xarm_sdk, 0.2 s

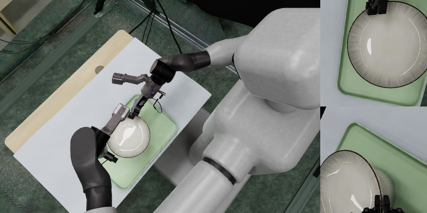R 350 168 104, 11 68 -72, 50 -67 -55, 5. L 300 349 195, 9 4 -100, -97 -22 -9, 70. Camera 79 296 1100, 19 -23 -95, -75 -66 0
right.set_servo_cartesian([349.9, 168.0, 104.3, -142.5, -24.2, 19.3])
right.set_gripper_position(63)
left.set_servo_cartesian([299.6, 349.2, 195.0, -174.8, 0.9, -77.2])
left.set_gripper_position(844)

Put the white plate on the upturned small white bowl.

right.set_servo_cartesian([351.6, 166.7, 102.3, -143.1, -24.2, 19.6])
right.set_gripper_position(0)
left.set_servo_cartesian([299.5, 349.3, 194.8, -174.8, 1.0, -77.2])
left.set_gripper_position(850)
